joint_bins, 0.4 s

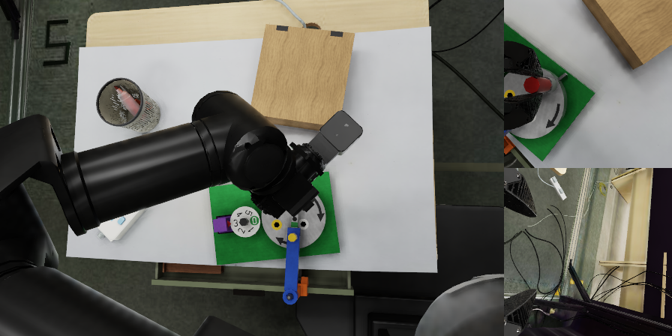R joints 8 -8 -19 -116 11 44 43, 486 -335 195, 79 22 -57, 27 -96 0, 92. L joints -56 70 -98 -126 95 57 40, 184 265 94, 0 0 -100, -71 -71 0, 21. Camera 147 216 865, 10 17 -98, 3 -99 -17

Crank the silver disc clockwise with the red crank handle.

128 128 128 128 128 128 128 255 130 123 128 128 135 126 138 16
